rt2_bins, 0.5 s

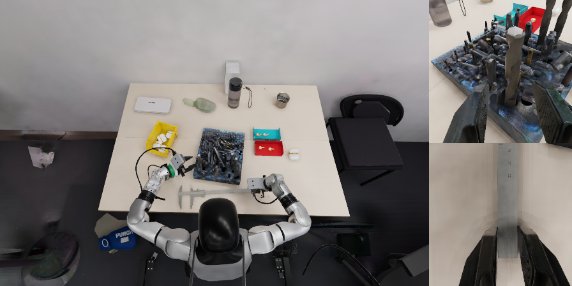R 239 -194 13, 2 41 -91, 100 -1 1, 17. L 359 95 138, 47 -83 -30, -87 -49 -1, 37. Camera -29 12 1076, 45 -2 -89, -6 -100 -1

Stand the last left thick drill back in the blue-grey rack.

0 128 128 128 128 128 128 255 118 181 126 208 166 129 136
